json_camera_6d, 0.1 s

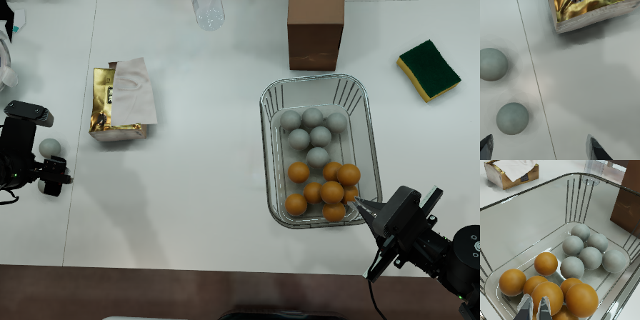R 186 70 703, -66 -49 57, 66 -74 12, 6. L -326 14 773, 16 -2 99, 96 23 -15, 58. Camera 845, -8 -26 -96
{"right": {"position": [0.186, 0.070, 0.703], "rotation": [-0.367, -0.452, -0.813, 0.658, -0.744, 0.117], "gripper": 0.006}, "left": {"position": [-0.326, 0.014, 0.773], "rotation": [0.219, -0.974, -0.058, 0.963, 0.225, -0.147], "gripper": 0.058}}

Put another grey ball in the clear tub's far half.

{"right": {"position": [0.193, 0.081, 0.720], "rotation": [-0.392, -0.504, -0.769, 0.668, -0.731, 0.139], "gripper": 0.006}, "left": {"position": [-0.362, 0.029, 0.797], "rotation": [0.137, -0.990, -0.029, 0.982, 0.139, -0.130], "gripper": 0.058}}
